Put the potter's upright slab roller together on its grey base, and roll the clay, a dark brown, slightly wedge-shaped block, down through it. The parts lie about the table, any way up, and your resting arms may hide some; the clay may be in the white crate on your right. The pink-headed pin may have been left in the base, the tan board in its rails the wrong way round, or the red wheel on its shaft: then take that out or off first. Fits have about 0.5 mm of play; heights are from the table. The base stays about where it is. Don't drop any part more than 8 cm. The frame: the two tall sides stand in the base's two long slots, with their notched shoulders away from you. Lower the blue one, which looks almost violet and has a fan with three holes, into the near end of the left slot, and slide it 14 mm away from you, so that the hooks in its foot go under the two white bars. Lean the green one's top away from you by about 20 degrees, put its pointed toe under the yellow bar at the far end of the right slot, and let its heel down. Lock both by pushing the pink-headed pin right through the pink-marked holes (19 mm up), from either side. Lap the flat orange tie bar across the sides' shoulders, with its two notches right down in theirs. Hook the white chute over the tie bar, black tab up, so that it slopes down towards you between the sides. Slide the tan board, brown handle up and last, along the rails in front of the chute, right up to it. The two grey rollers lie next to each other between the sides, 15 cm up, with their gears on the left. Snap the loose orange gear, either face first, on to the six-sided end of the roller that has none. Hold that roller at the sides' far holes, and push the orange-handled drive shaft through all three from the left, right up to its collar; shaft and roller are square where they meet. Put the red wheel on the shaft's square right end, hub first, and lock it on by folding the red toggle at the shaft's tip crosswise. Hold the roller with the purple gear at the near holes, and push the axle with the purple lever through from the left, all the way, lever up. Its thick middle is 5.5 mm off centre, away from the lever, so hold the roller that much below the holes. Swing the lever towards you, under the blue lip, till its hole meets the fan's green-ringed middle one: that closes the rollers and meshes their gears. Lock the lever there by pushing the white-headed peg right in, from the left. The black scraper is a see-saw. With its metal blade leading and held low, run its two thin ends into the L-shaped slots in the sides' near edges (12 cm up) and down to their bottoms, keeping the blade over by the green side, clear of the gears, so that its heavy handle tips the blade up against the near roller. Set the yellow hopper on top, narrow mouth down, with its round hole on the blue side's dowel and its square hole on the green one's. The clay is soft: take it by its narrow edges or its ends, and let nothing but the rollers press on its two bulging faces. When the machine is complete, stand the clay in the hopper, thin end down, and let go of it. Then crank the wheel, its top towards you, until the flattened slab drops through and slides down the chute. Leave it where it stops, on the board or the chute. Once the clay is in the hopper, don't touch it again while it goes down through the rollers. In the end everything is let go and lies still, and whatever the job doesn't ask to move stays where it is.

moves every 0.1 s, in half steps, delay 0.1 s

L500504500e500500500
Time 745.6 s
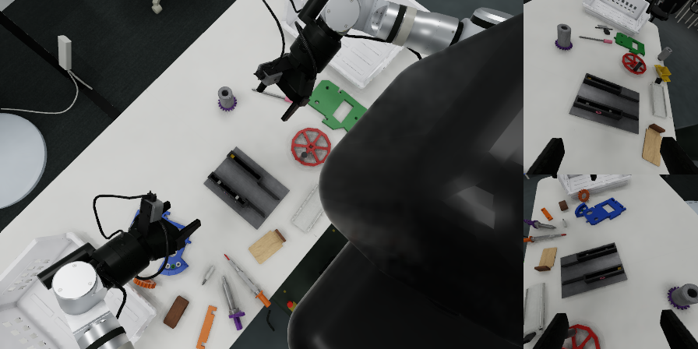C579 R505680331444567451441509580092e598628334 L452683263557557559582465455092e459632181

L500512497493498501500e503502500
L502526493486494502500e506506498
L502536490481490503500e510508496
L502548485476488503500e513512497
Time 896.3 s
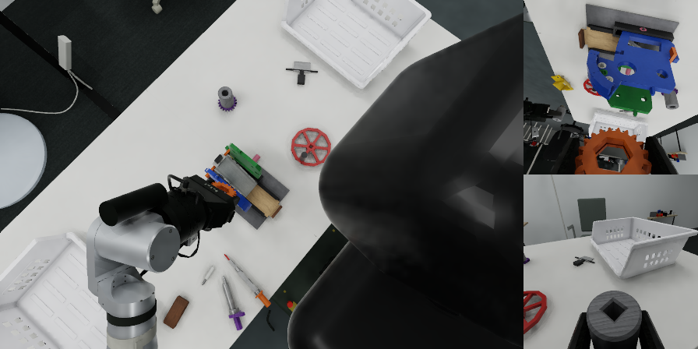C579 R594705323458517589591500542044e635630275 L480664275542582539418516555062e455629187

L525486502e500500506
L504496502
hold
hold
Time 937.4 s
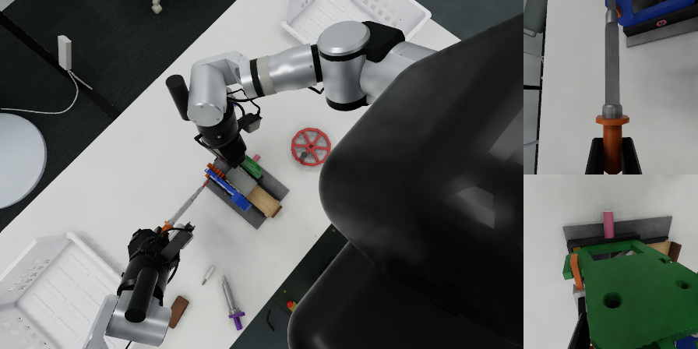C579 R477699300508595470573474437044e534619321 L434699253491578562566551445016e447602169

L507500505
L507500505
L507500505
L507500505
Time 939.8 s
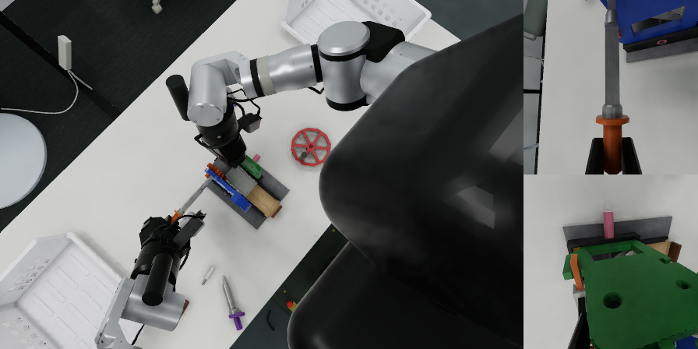C579 R477699300508595470573474437044e534619321 L440698260491578562566551445016e448607171

L505500506
L507500507
L505500506
L505500506
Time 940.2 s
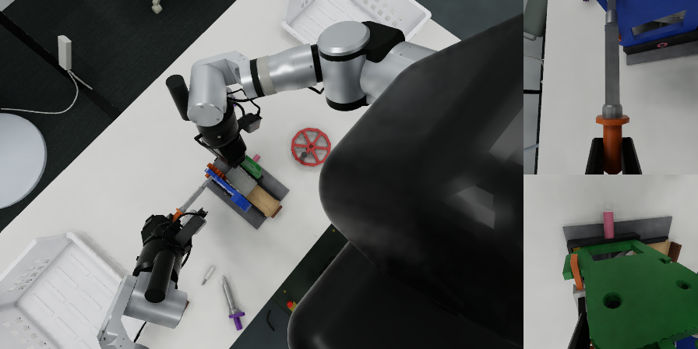C579 R477699300508595470573474437044e534619321 L441699261491578562566551445016e448608171

L507500505
L507498505
L505500506
L504500504
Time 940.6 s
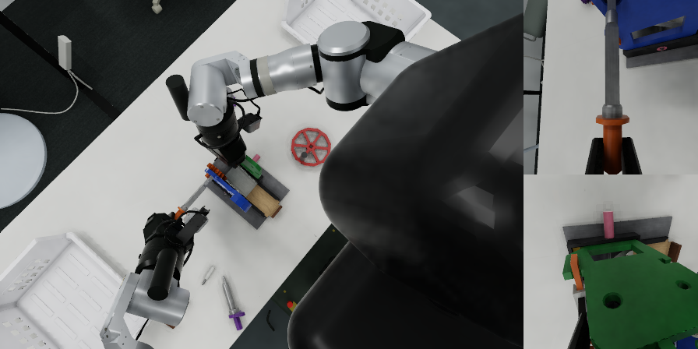C579 R477699300508595470573474437044e534619321 L442699262492578562566551445016e448609172

L505500506
L505498506
L507500507
L505500506
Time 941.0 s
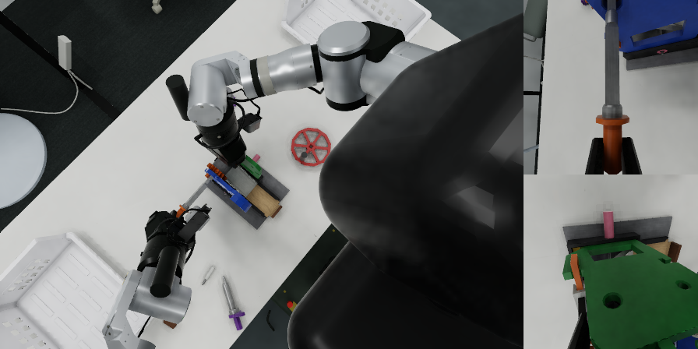C579 R477699300508595470573474437044e534619321 L443698263491578562566551445016e449610172

L505500506
L505498506
L505498506
L505500506
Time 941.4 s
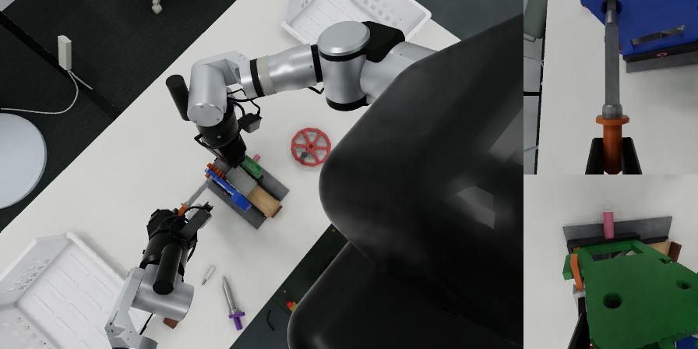C579 R477699300508595470573474437044e534619321 L444699264491578562566551445016e449611173

L507500507
L505498506
L505498506
L505500506
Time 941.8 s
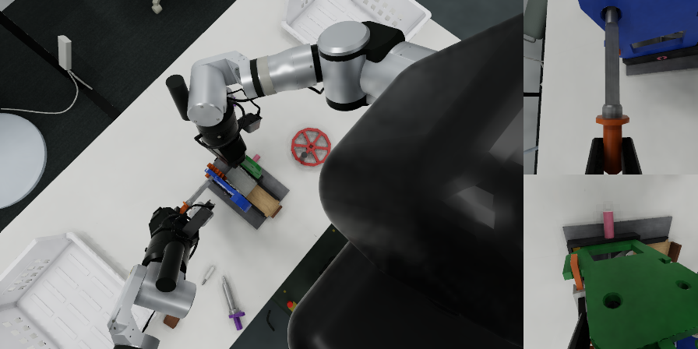C579 R477699300508595471573474437044e534619321 L445699265491578562566551445016e449612173

L507500507
L505498506
L505498506
L504498507
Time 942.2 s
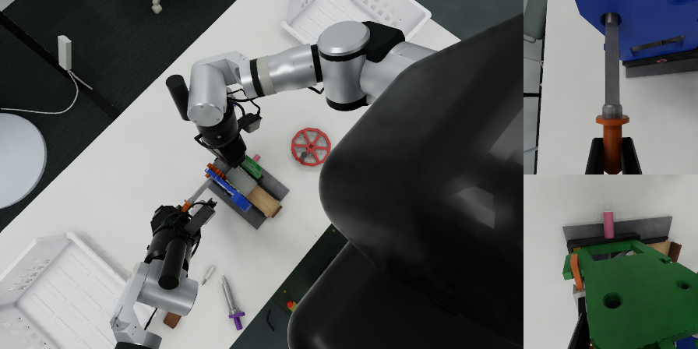C579 R477699300508595471573474437044e534619321 L446699266491578562566551445016e449612174

L504498507
L505498509
L505498509
L504498507
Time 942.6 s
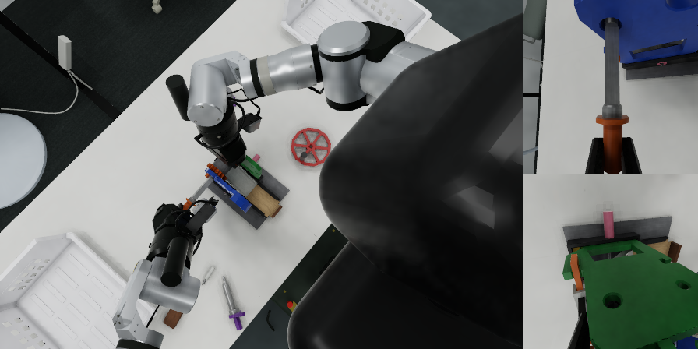C579 R477699300508595471573474437044e534619321 L447699267492578561566550445016e449613174

L504498507
L505498509
L505496509
L507498507
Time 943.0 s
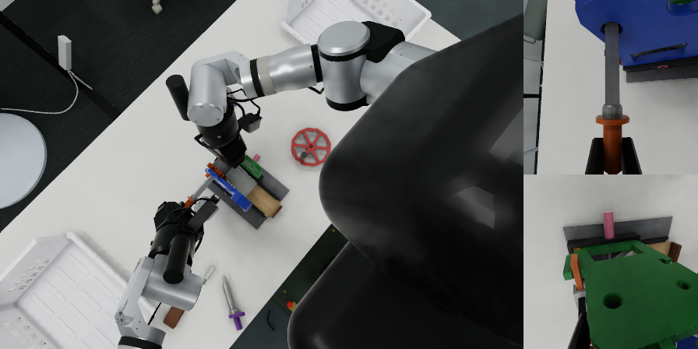C579 R477699300508595471573474437044e534619321 L448699268491578561566551445016e449614175

L508498509
L509498510
L500500500500500500490
L500500500
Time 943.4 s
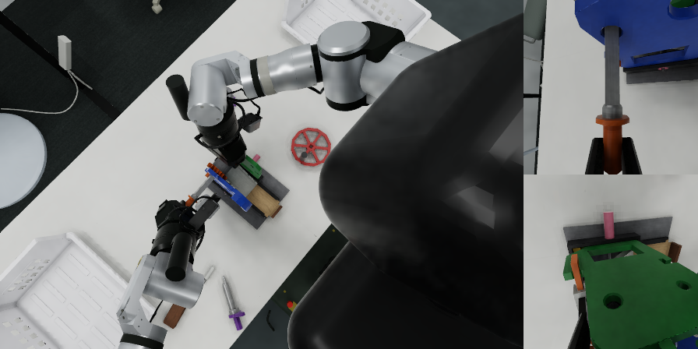C579 R477699300508595471573474437044e534619321 L448699269491579561566551445016e449615176

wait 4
L501496501
L504494504501502499490
L505496503499502496490
L504498502498500494490
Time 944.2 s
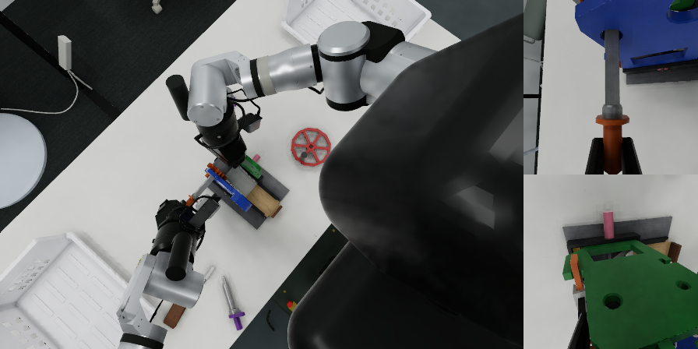C579 R477699300508595471573474437044e534619320 L449698269492579561567550444016e449615176

hold
L501500501
L499502501503502503490
L497502503504502504490
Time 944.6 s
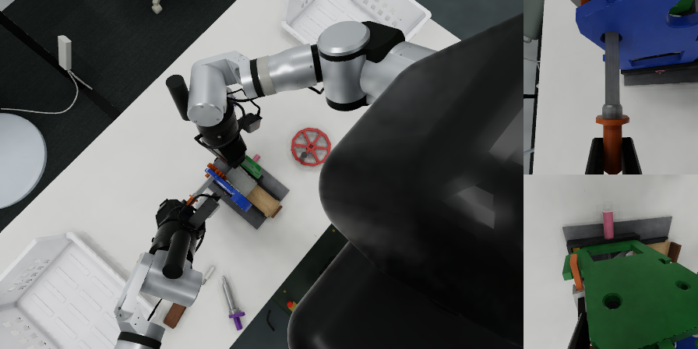C579 R477699300508595470573474437044e534619320 L449698269493579560567549444016e449614176

L499502501504500504490
L499500501505498506490
L500498500
L500498500
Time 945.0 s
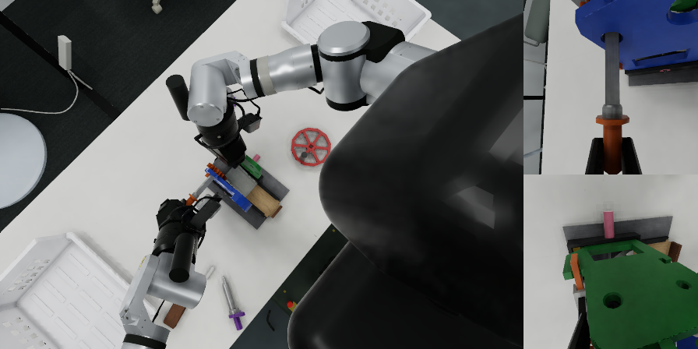C579 R476699300508595470573474437044e534619320 L449698270490577563565553445016e450616175

L500498500497500497490
L501500499495500494490
hold
hold
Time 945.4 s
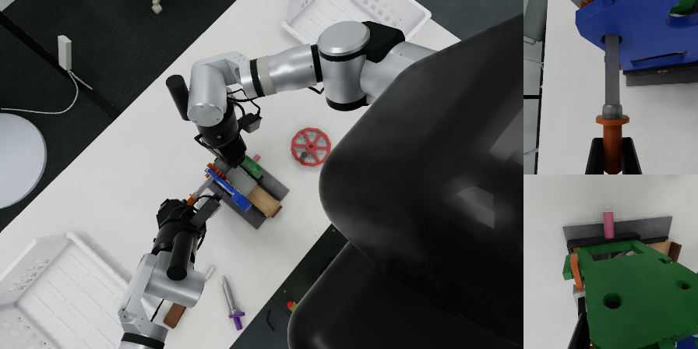C579 R477699300508595470573474437044e534619320 L449698270492578561566550445016e449615176

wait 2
L501500501
L501500504
L504500507
L507500507
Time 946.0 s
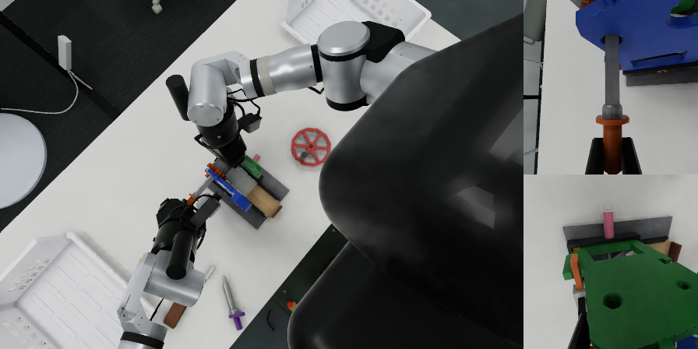C579 R477699300508595471573474437044e534619321 L449698270492579561566550444016e449615176

L507500507
L507500507
L508500509
L509498510
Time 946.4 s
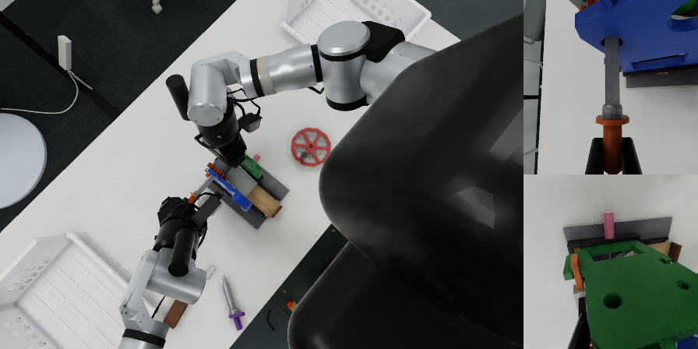C579 R477699300508595471573474437044e534619321 L450699271491579561566550444016e449616177

L500500500
L500500500500500500490
hold
hold
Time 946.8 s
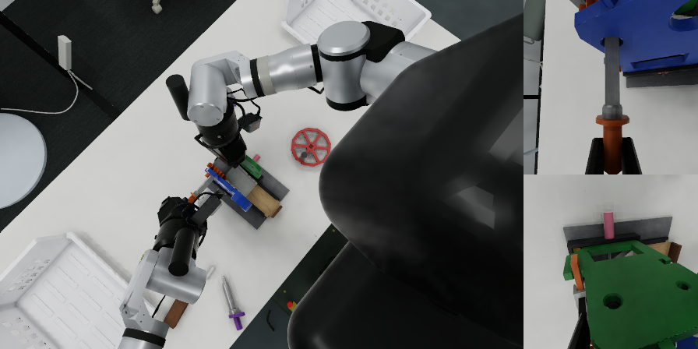C579 R477699300508595471573474437044e534619321 L450699271491579561566550444016e449616177

hold
hold
R499500499500500500514
R499500499500500500509
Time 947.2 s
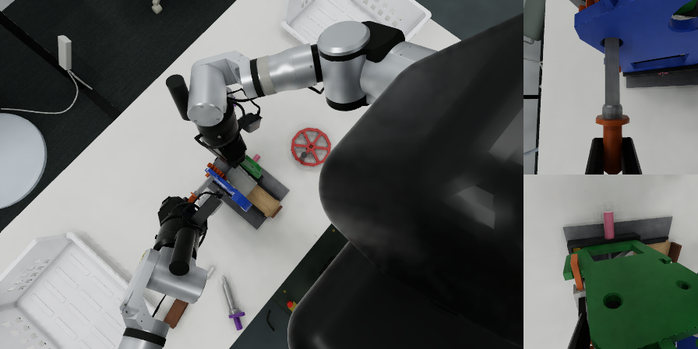C579 R477699300508595471573474437044e534619320 L450699271491579561566550444016e449616177

R499500499500498500507
hold
hold
hold
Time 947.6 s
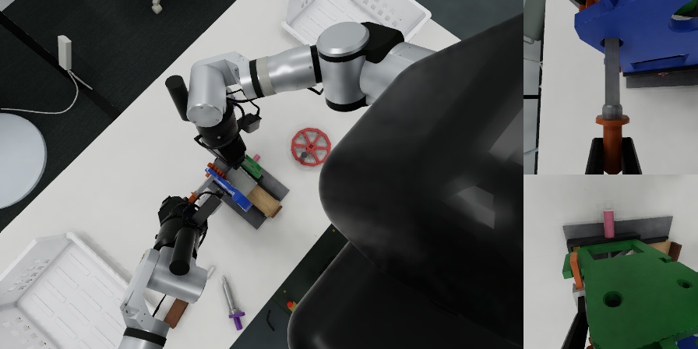C579 R476699300508595471574474438053e534618321 L450699271491579561566550444016e449616177

R499476508
R496452517
R490440522
R492440521
R495464512
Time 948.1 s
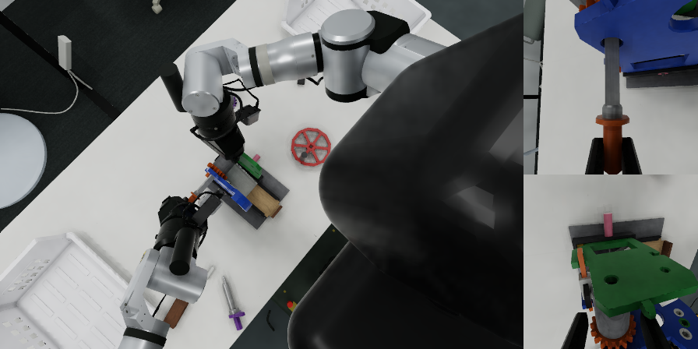C579 R476690302509595470574474438053e534615323 L450699271491579561566550444016e449616177

R495486507
hold
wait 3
R503484513500502500500e506496510
R509452537499502501500e520486528
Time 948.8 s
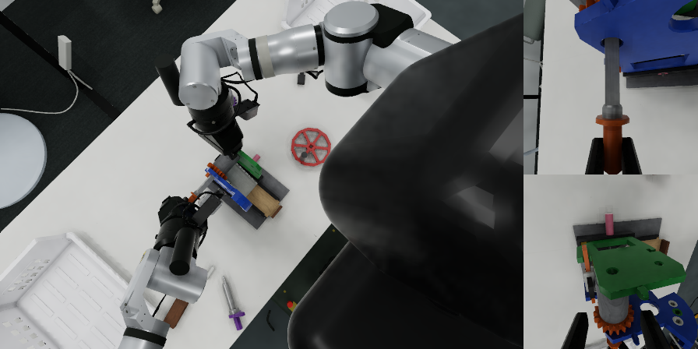C579 R476686304508595471574474438053e535613325 L450699271491579561566550444016e449616177

R510444547498502504500e525484534
R505470530e516492521
R504496510
R503504500
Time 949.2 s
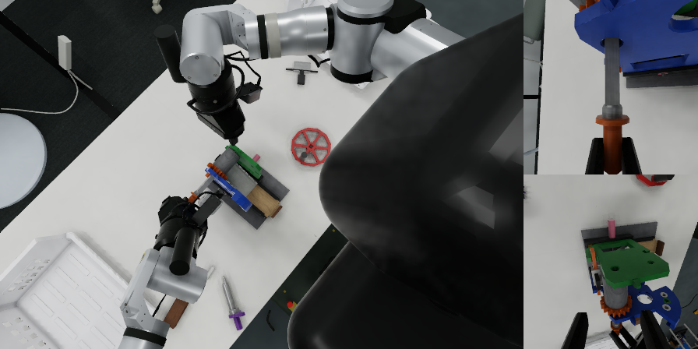C579 R477678310506595470573475437053e538611330 L450699271491579561566550444016e449616177

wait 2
R515516516e511506506
R547548559e540514526
R593582607e574522544
R631598630500502494500e595524550
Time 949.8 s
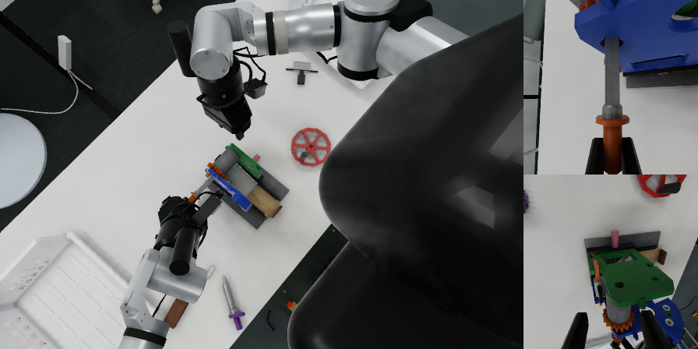C579 R482684318506595469575476438053e543612333 L450699271491579561566550444016e449616177

R639590617502502493500e594518542
R603560580503504495500e568510528
R549526534e532504512
R511504506
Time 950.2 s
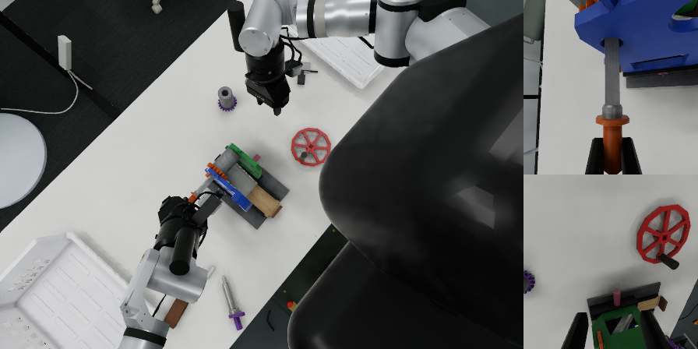C579 R505699338509595471573474437053e558615340 L450699271491579561566550444016e449616177

hold
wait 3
L503500503
L504500504
L505500506
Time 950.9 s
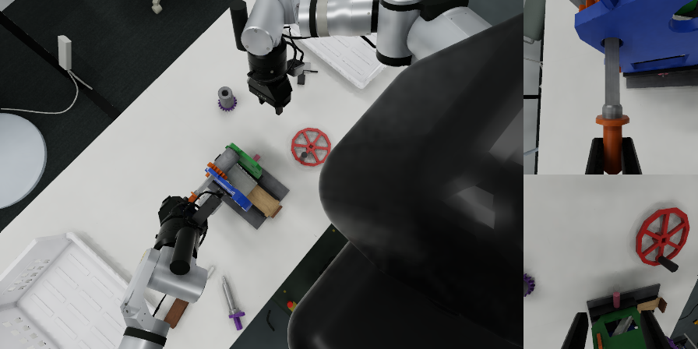C579 R505699338508595471574474437053e559615340 L450699271491579561566550444016e449616177

L507498507
L508498506501502499490
L509498508
L509498510
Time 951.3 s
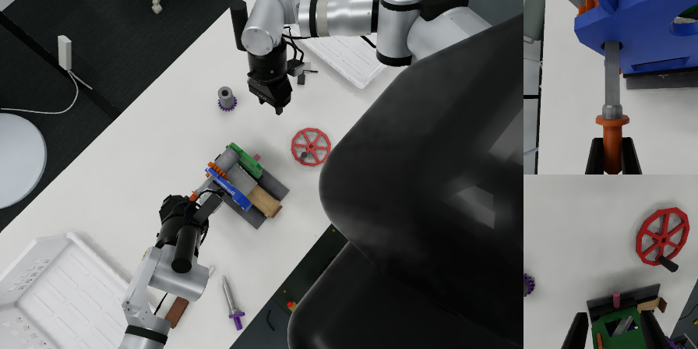C579 R505699338508595471574474437053e559615340 L451699272491579560566550444016e449617178

L511498512
L511498512
L509498508
L509498508
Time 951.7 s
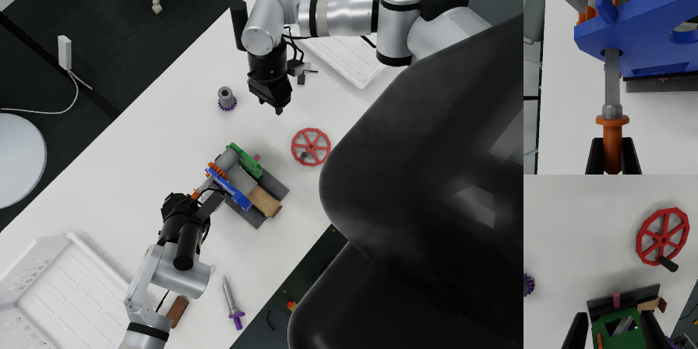C579 R505699338508595471574474437053e559615340 L452699273491579560566550444016e449617179

L511498509
L512498511
L512498511
L512498511
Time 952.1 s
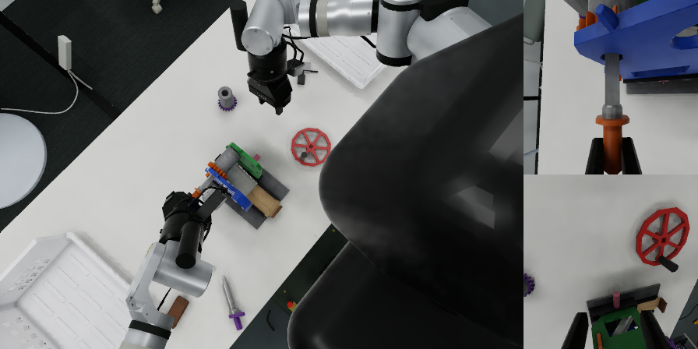C579 R505699338508595471574474437053e559615340 L452699274491579560566550444016e450618179

L512498511
L512498511
L511498512
L511498512
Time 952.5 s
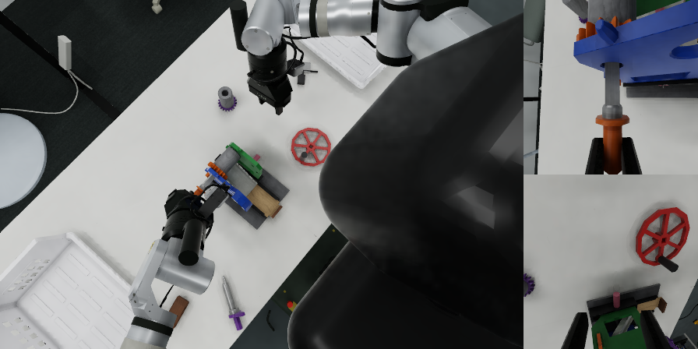C579 R505699338508595471574474437053e559615340 L454699275491579560566550444016e450619180

L508498509
L508498509
L509498510
L511498509
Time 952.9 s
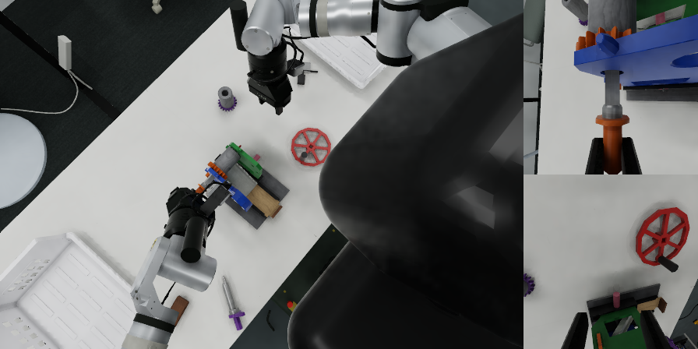C579 R505699338508595471574474437053e559615340 L454699277491579560566550444016e450620181

L500500500500500500490
hold
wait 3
L504498502
L507496505501500499490
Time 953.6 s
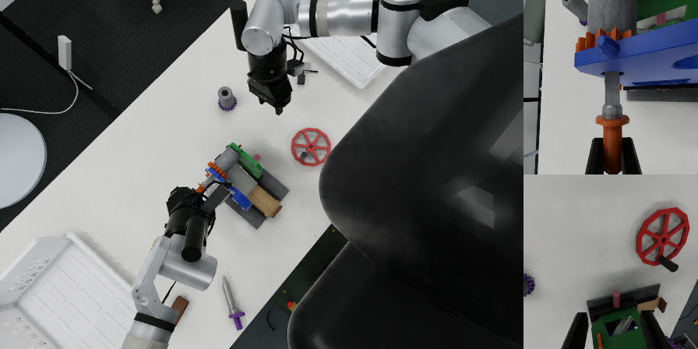C579 R505699338508595471574474437053e559615340 L455699277491579560566550444016e450620181

L508496503500500497490
L507498502498500494490
L505500503
L504500504
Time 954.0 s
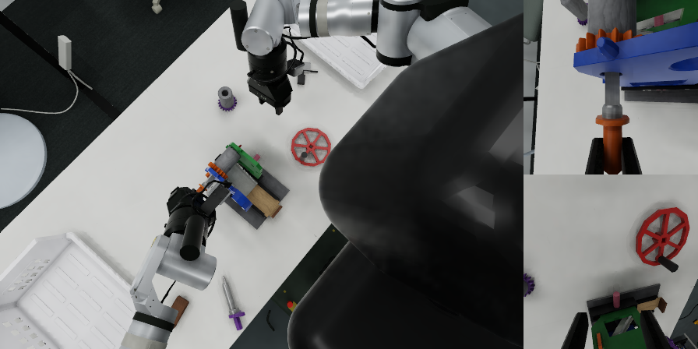C579 R505699338508595471574474437053e559615340 L455699277492580559568548444016e450620182

L504502504504502502490
L502502506507502505490
L503500503505500506490
L503498503504500504490
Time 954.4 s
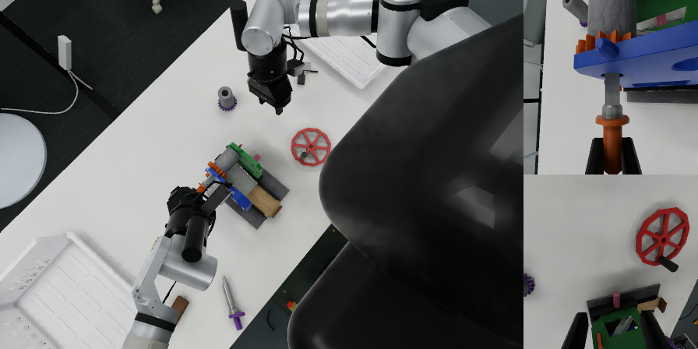C579 R505699338508595471574474437053e559615340 L455699277491578561566551445016e450620181

L503498503
L503496503
L504498502500500497490
L504500502498500494490
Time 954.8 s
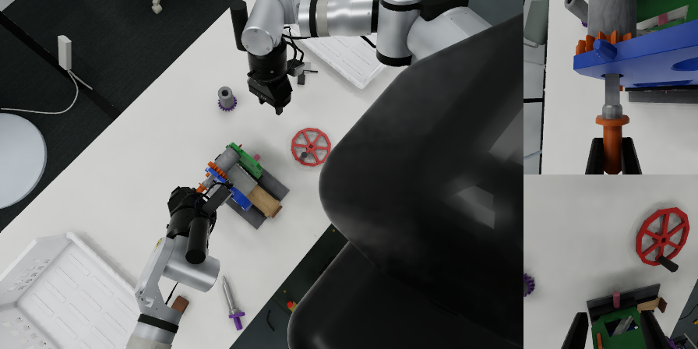C579 R505699338508595471574474437053e559615340 L455699277490578562565552445016e451621181

L503498503
hold
hold
hold
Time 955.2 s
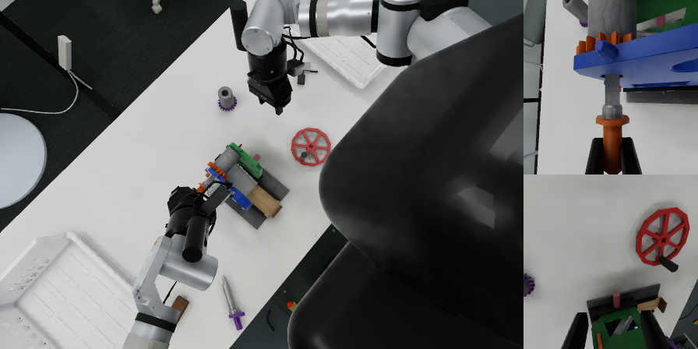C579 R505699338508595471574474437053e559615340 L455699277491579561566550445016e450620181

hold
L504498504
L505498506
L508498509
L508500509
L507500507
L507498507
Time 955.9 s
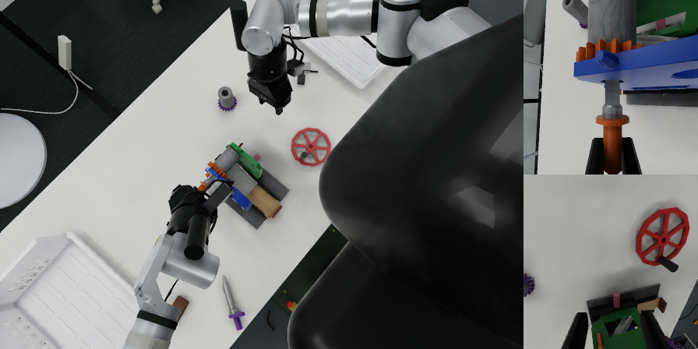C579 R505699338508595471574474437053e559615340 L456699278491579561566550444016e450621182

L509500508
L508500509
L508500509
L505500506
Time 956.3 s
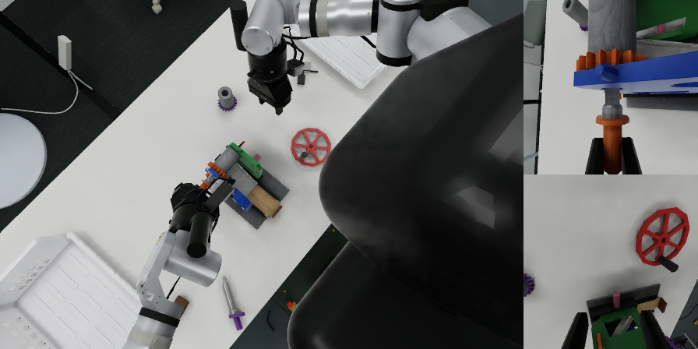C579 R505699338508595471574474437053e559615340 L457698279492579561566550444016e451622183

L505500506
L505500506
L505500506
L505500506
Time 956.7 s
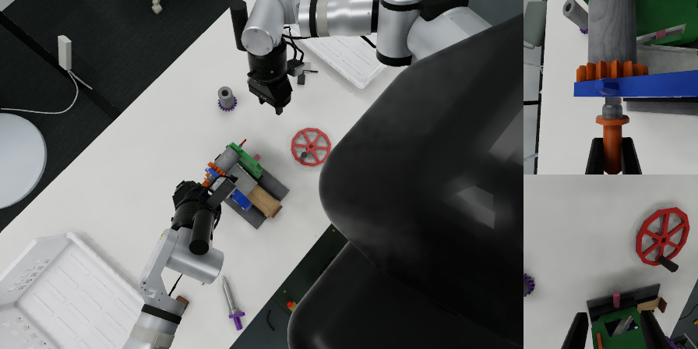C579 R505699338508595471574474437053e559615340 L458698281492579561566550444016e451623184

L504500504
L504500504
L505500506
L505500506
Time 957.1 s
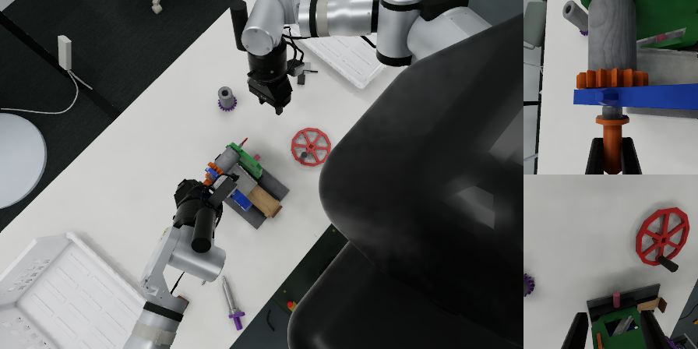C579 R505699338508595471574474437053e559615340 L459698282492579561566550444016e451623185

L505500506
L502502506
L504502507
L507500507
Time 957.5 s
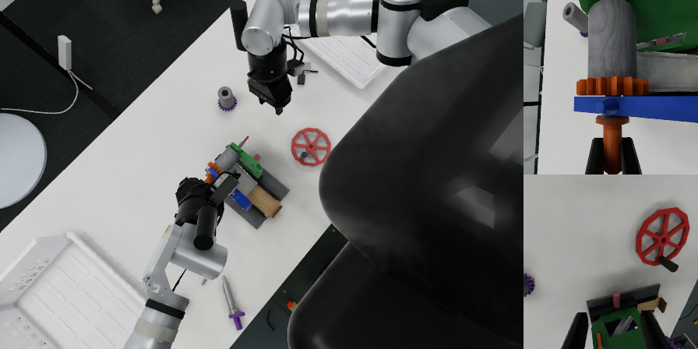C579 R505699338508595471574474437053e559615340 L460698283492579561566550444016e451624186

L500500500
L500500500
hold
hold
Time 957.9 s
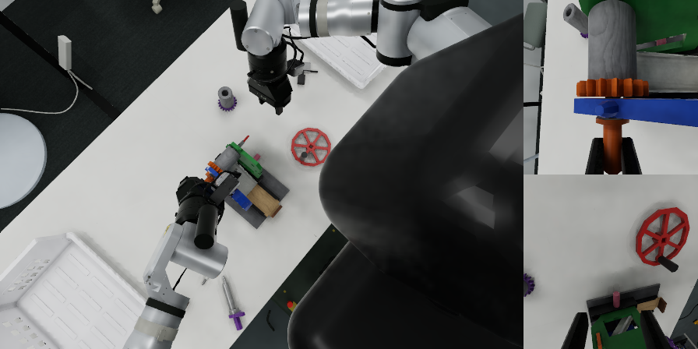C579 R505699338508595471574474437053e559615340 L460698283492579561566550444016e451624186

hold
L501500501
L502498506
L504500502496500496490
L504502499492500491490
L501502499495500494490
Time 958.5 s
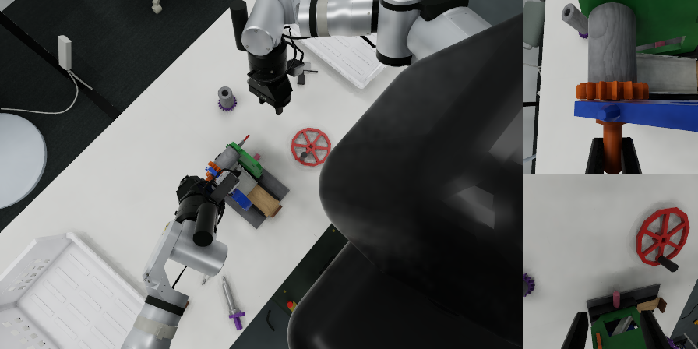C579 R505699338508595471574474437053e559615340 L460698283493580560567548444016e451624187

L500504500
L500506500504500504490
L499506501506500510490
L497504500508500512490
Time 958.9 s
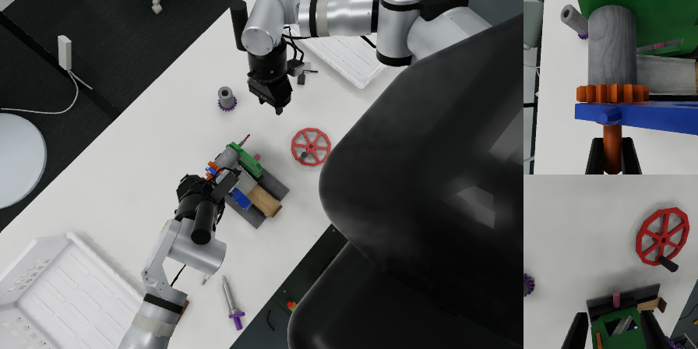C579 R505699338508595471574474437053e559615340 L461698284493579561566549444016e451624187

L496502498509500510490
L496502498505498506490
L497500497
L499500496496498496490
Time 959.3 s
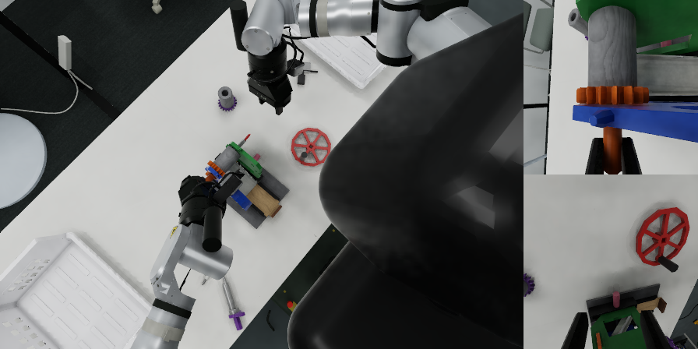C579 R505699338508595471574474437053e559615340 L460698284489575565563556446016e453626185

L499502496491500490490
L497502497493500495490
hold
hold
